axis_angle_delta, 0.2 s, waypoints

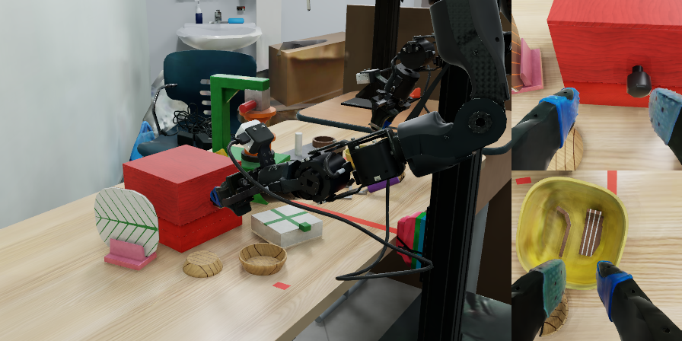R 282 -299 96, 41 -1 -91, -3 -100 -1, 18. L 294 241 114, 94 -3 -35, -4 -100 -1, 46. Camera -266 912 470, 56 -75 -34, -80 -60 -1

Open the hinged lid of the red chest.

right gripper: 1.8
left position: -0.4 -1.2 -0.9; rotation: -0.40 0.43 -0.81 1.8; gripper: 4.5
